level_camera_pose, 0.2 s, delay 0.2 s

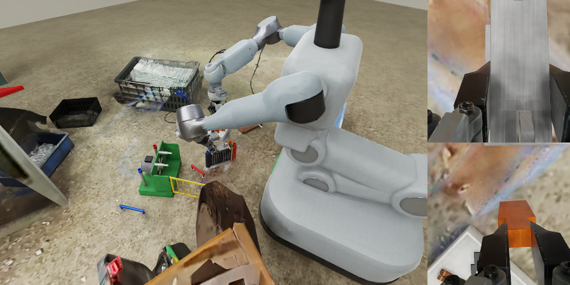R 16 848 996, 5 99 -11, -91 0 -42, 14. L 23 983 898, 53 82 21, 37 0 -93, 29. Camera 1090, 0 71 70, 100 0 0
R504712499505599489409500458014 L506746475553582521537500407029

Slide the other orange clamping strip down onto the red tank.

R508708495506599489409500459000 L506746475553582521537500407000
